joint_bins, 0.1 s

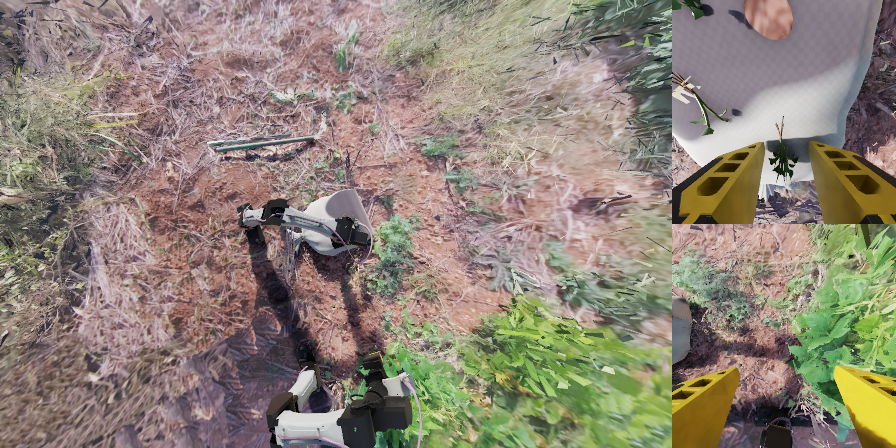R joints -13 78 100 -85 -7 -10, 274 -390 340, 45 2 -89, -2 -100 -3, 94. L joints -38 130 113 -80 -7 -32, 337 111 104, -3 17 -99, -11 -98 -17, 44. Camera 259 -66 1229, 9 19 -98, 91 -43 0

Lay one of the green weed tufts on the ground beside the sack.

128 128 128 128 128 128 255 128 128 127 129 128 128 120
